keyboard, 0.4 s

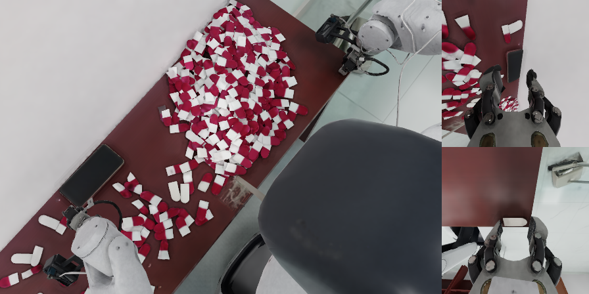R 355 1179 583, -11 99 8, 63 1 78, 55. L -323 1061 142, -47 82 33, -67 -58 47, 48. Camera 1192, 0 96 28, 100 0 0

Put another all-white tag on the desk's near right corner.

R> a23 r69 s17 k1 q4 z5
